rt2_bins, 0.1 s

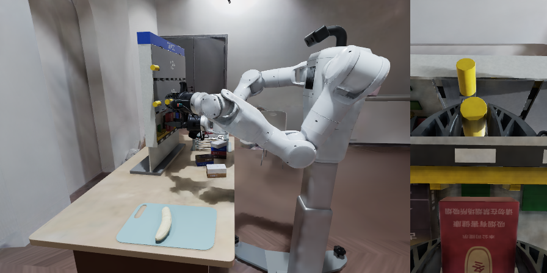R 665 -73 243, 100 1 0, -1 100 0, 55. L 609 92 356, 86 -50 -1, 0 -1 100, 20. Camera 317 903 447, 17 -95 -27, -98 -17 0

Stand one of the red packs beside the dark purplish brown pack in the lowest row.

0 134 128 128 128 128 128 118 128 128 128 128 128 128 209
